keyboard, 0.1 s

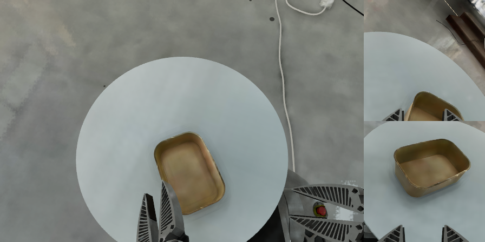R 207 564 51, -64 72 26, 16 -21 96, 39. L -51 571 69, -11 53 84, 72 -54 44, 38. Camera 705, -1 94 35, 100 1 0

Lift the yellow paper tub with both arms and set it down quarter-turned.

R> a6 f2 q2 L> d1 f2 j1
